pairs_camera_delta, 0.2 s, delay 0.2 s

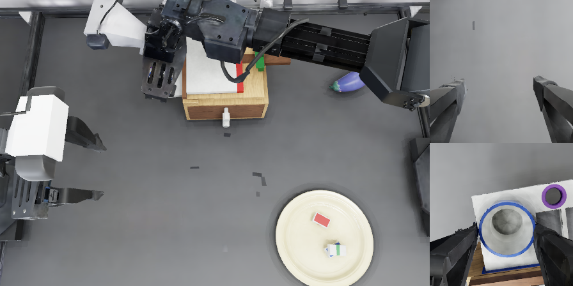R -100 -119 642, -26 24 93, 15 -95 29, 47. L -166 37 486, 59 24 77, 2 95 -30, 59. Camera 679, -1 -30 -95

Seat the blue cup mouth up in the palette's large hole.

R: position x=+1 y=+1 z=+1 rotation rx=+0.1 ry=+0.2 rz=-0.1 grip=+14 | L: position x=+0 y=+0 z=+0 grip=+1
